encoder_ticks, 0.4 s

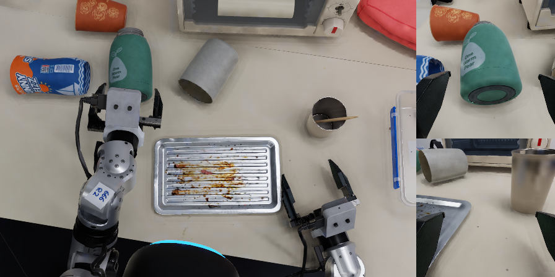R joints 4 -16 -11 1 22 -12 40, 278 -166 36, 89 46 -1, 46 -89 -4, 82. L joints -31 8 3 -34 -14 74 28, 360 152 90, 91 11 -40, 8 -99 -11, 82. Camera 86 -23 940, 24 4 -97, 16 -99 0
2089,1865,1919,2057,2300,1911,2500,82,1693,2137,2083,1667,1883,2886,2362,82

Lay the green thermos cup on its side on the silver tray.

2089,1865,1919,2057,2300,1911,2500,82,1669,2128,2079,1699,1896,2884,2377,82
